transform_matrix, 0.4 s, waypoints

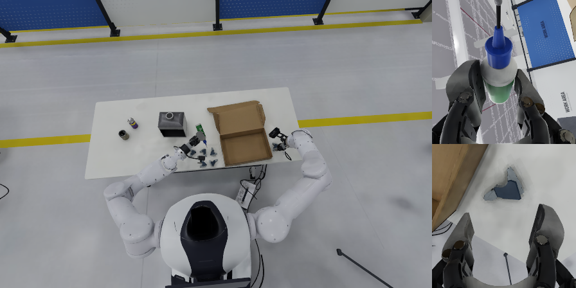R 469 -495 63, 21 17 -96, 63 -78 0, 71. L 520 2 221, 62 -79 5, 31 18 -93, 36. Camera 2 -45 1335, 38 -3 -93, -8 -100 -1
right matrix: 0.749 0.627 0.212 0.469 0.603 -0.779 0.173 -0.495 0.274 -0.002 -0.962 0.063; gripper: 0.071
left matrix: -0.726 0.307 0.615 0.520 -0.588 0.185 -0.787 0.002 -0.355 -0.934 0.046 0.221; gripper: 0.036

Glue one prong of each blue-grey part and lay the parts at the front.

right matrix: 0.750 0.627 0.210 0.439 0.604 -0.779 0.170 -0.493 0.271 -0.001 -0.963 0.118
left matrix: -0.718 0.177 0.673 0.511 -0.675 0.059 -0.736 0.017 -0.170 -0.982 0.077 0.221; gripper: 0.022
